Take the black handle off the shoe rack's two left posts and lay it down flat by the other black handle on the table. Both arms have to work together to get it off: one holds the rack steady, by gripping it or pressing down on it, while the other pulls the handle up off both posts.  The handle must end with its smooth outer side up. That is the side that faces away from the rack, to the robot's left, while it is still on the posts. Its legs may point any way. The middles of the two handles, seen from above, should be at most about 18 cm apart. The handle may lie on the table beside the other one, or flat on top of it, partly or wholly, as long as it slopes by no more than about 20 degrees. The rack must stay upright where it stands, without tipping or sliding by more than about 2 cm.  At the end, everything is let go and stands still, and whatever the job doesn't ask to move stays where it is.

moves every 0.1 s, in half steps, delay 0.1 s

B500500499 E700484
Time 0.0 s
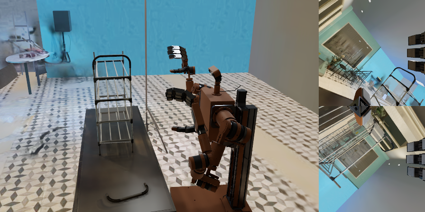C520 R526625836408539492539592503114e580720882 L519648600407536495464407498121e556736592 E508528

R496502504 E700484
R495502503 E654494
E583500
E522500
hold
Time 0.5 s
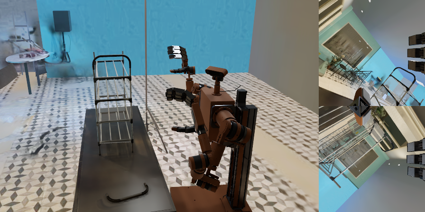C520 R526625836408539492539592503114e580719882 L519648600407536495464407498121e556736592 E540525

hold
R499486501e500486500 L500484500e500486500
R500472500e500472500 L500470500e500472500
R500466500e501464496 L500466500e504464504
R499464501e501462496 L500464500e506460506
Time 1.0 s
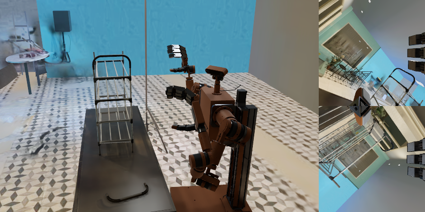C520 R525621836408539492539592503114e580716883 L519644599407536495464407497121e555732591 E540525

R500466500e503462491 L500466500e510460510
R500464500e503460491 L500464500e510458510
R499464501e501462493 L500464500e506460506
R499466501e503462489 L500466500e510460510
R500464500e503460489 L500464500e510456510
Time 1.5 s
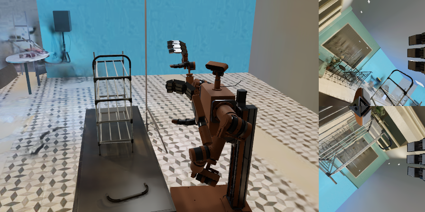C520 R525612836408539492539592503114e580707883 L519635600407536494464407498121e555724591 E540525

R500466500e503462491 L500464500e507458507
R500464500e501462496 L500464500e504460504
R500466500e503464491 L500466500e509462508
R499478501e503476491 L500478500e509472508
R499492501e501490493 L500492500e506488506
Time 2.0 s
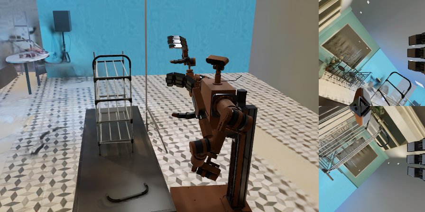C520 R525603837408539492539592502114e580699883 L519627600407536495464407498121e555716591 E540525

Re501498496 Le504496504
Re501498496 Le504496504
Re501498496 Le504496504
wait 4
B505499495
B510497491
B514496486
B517494485
B518493483
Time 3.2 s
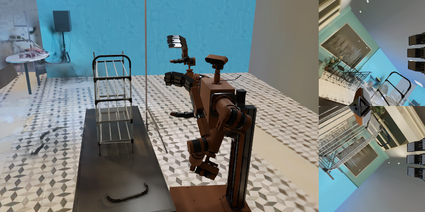C520 R525604838408539494539592502114e580699883 L515627601407536496464407498121e551715592 E540525

B518493482
B519493482
B519493481
B519492481
B519492481
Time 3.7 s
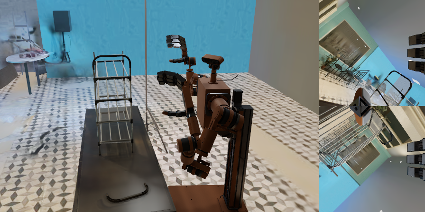C520 R523604843408539497539592500114e581699886 L504627606407536500464407500121e540715596 E540525

B518492481
B518492482
B518493482
B518493482
B519493481
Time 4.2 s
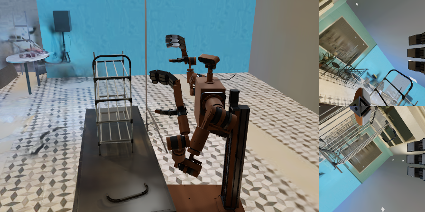C520 R523604847408539501539592499114e582699888 L494627612407536503464407501121e529715600 E540525

B519493481
B519493481
B519492481
B518492481
B518492482
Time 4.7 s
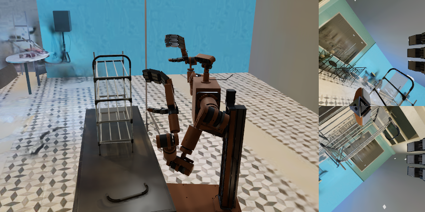C520 R522604852408539505539592497114e583699891 L484627618407536507464407503121e519715605 E540525

B518493482
B519493482
B519493481
B519493481
B519492481
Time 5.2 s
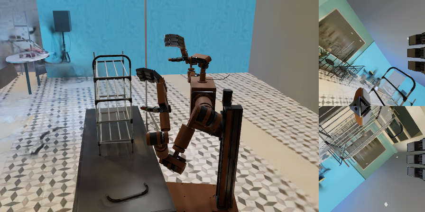C520 R521604857408539508539592496114e584699893 L475627625407536511464407504121e509715610 E540525

B519492481
B518492482
B518493482
B518493482
B519493481
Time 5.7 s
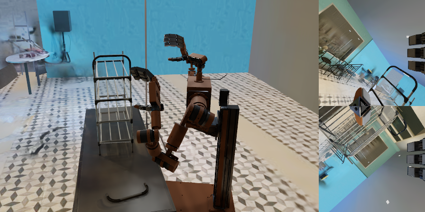C520 R521604862409539512539592494114e585699896 L465627632408536514465407506121e499715616 E540525

B519493481
B519493481
B519493481
B519493481
B519492482
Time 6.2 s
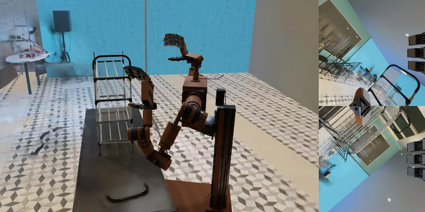C520 R521604867409539516538592493114e586699898 L456627639408536518465407507121e489715622 E540525

B519492482
B519492482
B519493482
B519493481
B519493481
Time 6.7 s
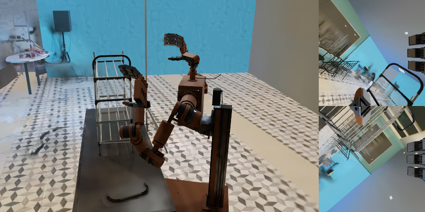C520 R521604872410539519538592491114e587699900 L447627647409536522465407508121e479715628 E540525

B519493481
B519493481
B518493482
B518493482
B518493482
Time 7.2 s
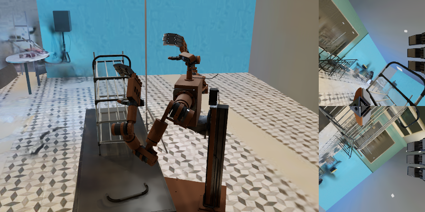C520 R522604877411539523538592490114e589699903 L438627655410536525466407510121e470715635 E540525

B519493482
B519493481
B519493481
B519492481
B519492481
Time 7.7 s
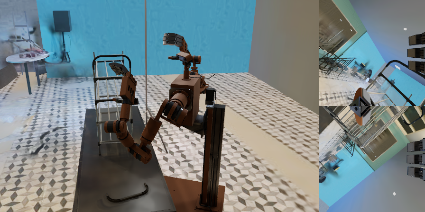C520 R522604882412539526537592488114e590699905 L430627663411536529466407511121e461715642 E540525

B519493482
B515494486
B510496491
B505498494
hold
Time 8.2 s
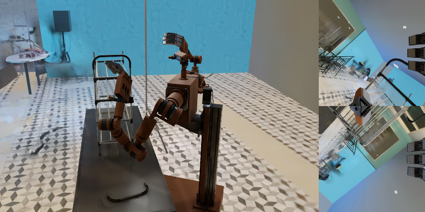C520 R523604886413539529537592487114e591699906 L424627670412536532466407512121e454715648 E540525

hold
hold
hold
hold
R494502489500498500460 L501496503502502501460
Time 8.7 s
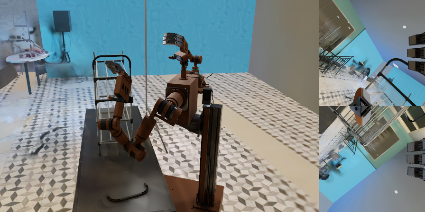C520 R523604886413539529537592487114e591699906 L424627670412536532466407512121e453715649 E540525

R485506477499496502460 L500490504502504501460
R471512453501492503500 L500482511504508501475
R459516433501488503495 L502476516506510502468
R447520413500486504500 L503468520507514503505e491490512
R438524399500484504500 L503460525511518504500e487486518
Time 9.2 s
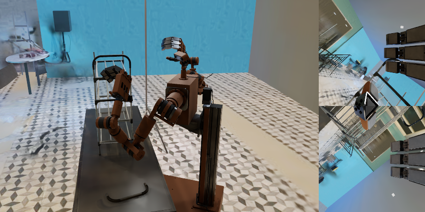C520 R514607872410536523535593490071e587703904 L424623674415533540469406511050e451713652 E540525

R436526394500482504500 L504452534513522505500
R434526391500482504500 L504444540513526505500
R434526391499484504500e448516491 L504440545513526505500
R434526391500484504500e440514490 L504440546515526506500
R437524390500482504500 L505442549515526506500e481450578
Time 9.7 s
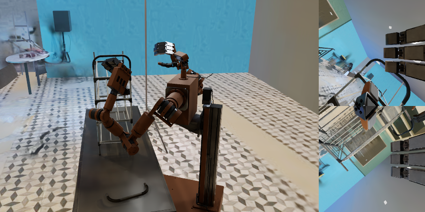C520 R496615843406532508532595496071e572709900 L425608685425522562475403505051e447705664 E540525

R438524388500482504500 L503442553515526506500e484446580
R436522388500484504500 L503442555514526508500
R436522388500484504500 L501446558512526507500
R438522388500484504500 L498452561511522504500
R438522387500484504500 L499454564511520504500
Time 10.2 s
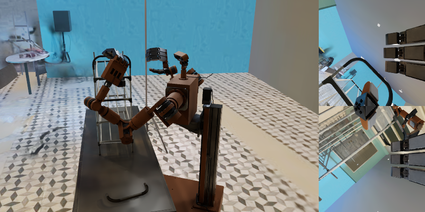C520 R479621814404528494528596500071e549714889 L425594700441510580481402498051e444694681 E540525

R438520387500484504500 L497462563509518504500
R440518387500486504500 L495468562507516503500
R443518386501486503500 L495476558506510502500
R445518385501486503500 L493484551504508501500
R453512399501490503500 L495492541
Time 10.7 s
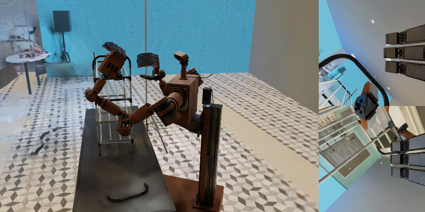C520 R462627784405524483524597504071e530715870 L423586715451503587483402493051e446686692 E540525

R463508413501494503500 L496494533
R476502439 L496496522e498506493
R488500459 L499498515e497510486
R495500481e494500476 L500498506
R498500495e499502485
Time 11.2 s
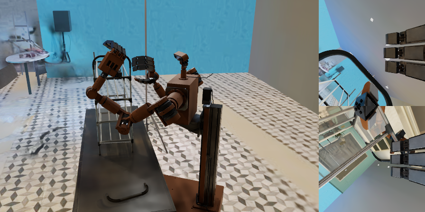C520 R456628770405523480522597505071e522714859 L423585721451502587483402493051e446685693 E540525

hold
hold
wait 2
R490498498 L499500502
R478500496 L500500504
R457500490 L499500508
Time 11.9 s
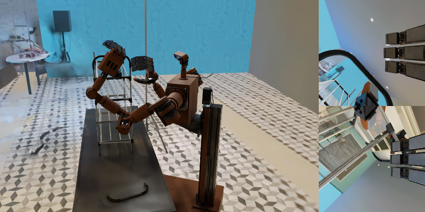C520 R453628770405524480523597505071e520713856 L423585721451502587483402493051e446685693 E540525

R439502485 L495500513
R423502483 L495498518
R415502481e460464448 L495498519
R414504480e461460446 L493498523e498502495
R419506478 L493498525e498502493
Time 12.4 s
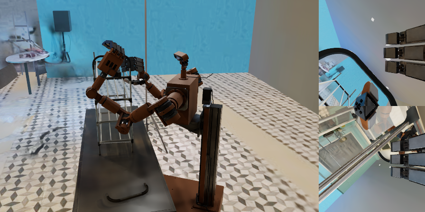C520 R432630766405524481523597505071e513706848 L421586726451502587483402493051e447685694 E540525

R439512485 L494498528
R463520490 L494498528
R483518494 L495498524
R497512497 L496496522
R500510500 L495496518
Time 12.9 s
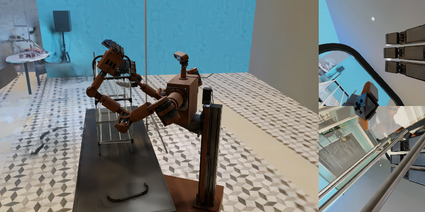C520 R422633763405523481523597505071e508701843 L419585733451502587483402493051e447684694 E540525

R500510500 L497496514e495500492
R500510500 L497496507e494502489
R502510501e502504488 L498496506
R502506501e502502488 L499496502
R501500498
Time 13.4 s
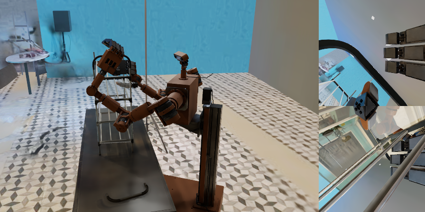C520 R422634764404522481522598504071e509702842 L419585735452502587483402493051e446683694 E540525

hold
hold
hold
R500504500 L502496501500500500460
R500504500 L502494501500500500460
R501504498 L502496501
